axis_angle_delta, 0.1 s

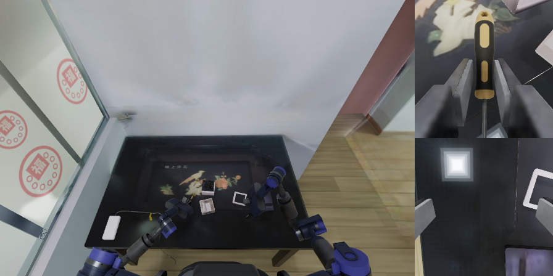R 405 -174 167, 0 26 -96, 100 0 0, 90. L 512 188 31, 62 -36 -70, -50 -87 0, 18. Camera -83 25 1316, 67 3 -74, 1 -100 -3

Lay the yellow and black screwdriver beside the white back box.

right position: 0.0 0.0 0.0; gripper: 9.0
left position: 0.0 0.0 -0.2; rotation: 0.70 -0.14 -0.70 0.4; gripper: 0.0
